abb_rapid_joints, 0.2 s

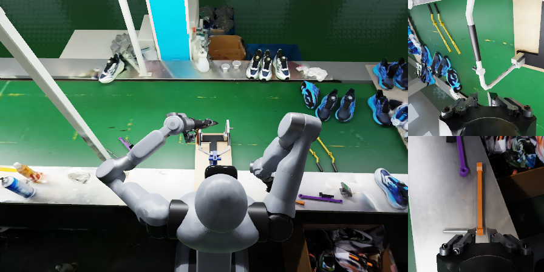R joints -112 -77 33 129 -81 33 -6, 252 -340 65, -9 -40 -91, -96 27 -2, 22. L joints -1 -41 28 -106 37 -28 40, 560 -1 288, 45 -69 -57, 15 69 -71, 19. Camera -192 33 1330, 54 2 -84, 3 -100 -1
T_ROB_R: MoveAbsJ [-111.5,-77.4,33.3,128.7,-81.3,33.3,-6.2], vmax, fine, tool0;
T_ROB_R: g_MoveTo 21.6;
T_ROB_L: MoveAbsJ [-1.4,-40.6,27.9,-105.8,36.9,-28.0,39.7], vmax, fine, tool0;
T_ROB_L: g_MoveTo 18.6;

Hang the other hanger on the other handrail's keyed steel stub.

T_ROB_R: MoveAbsJ [-116.2,-76.1,31.2,124.5,-84.9,31.6,-3.4], vmax, fine, tool0;
T_ROB_R: g_MoveTo 21.0;
T_ROB_L: g_MoveTo 19.2;
